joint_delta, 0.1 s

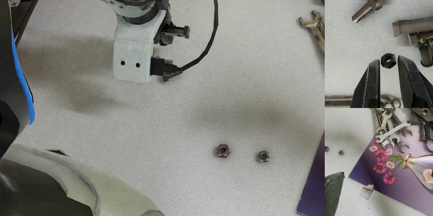R joints 28 -39 -70 -47 35 67 68, 164 -273 193, 74 34 -58, 41 -91 -2, 82. L joints -89 35 -98 31 27 -32 -51, 354 79 37, 25 3 -97, -11 99 0, 14. Camera -64 -220 701, 40 33 -85, 38 -91 -17

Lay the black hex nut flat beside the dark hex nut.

L518532544488363487463486
